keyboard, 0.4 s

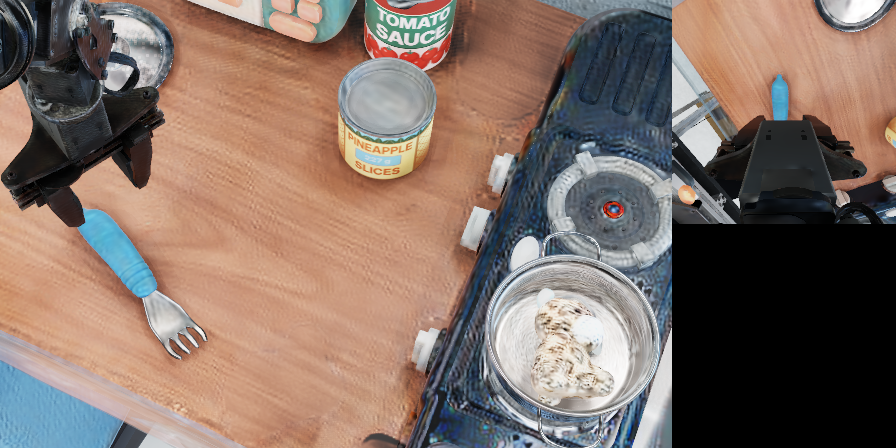R -146 583 338, -2 100 0, 78 1 62, 35. Camera 666, 0 88 47, 100 0 0

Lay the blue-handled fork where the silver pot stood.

-
